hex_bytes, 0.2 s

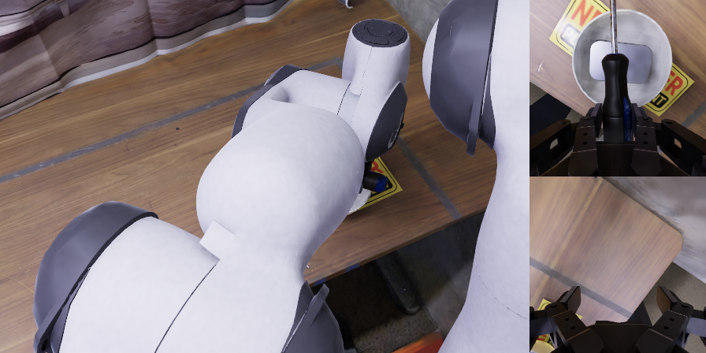R 428 741 617, 1 100 -1, 84 -1 -54, 85. L 171 769 500, 8 100 -1, 45 -2 89, 32. Camera 897, 0 84 55, 100 0 0

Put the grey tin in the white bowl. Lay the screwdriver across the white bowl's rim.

80080080080080080000080D8138D07FE7F87F4FFD
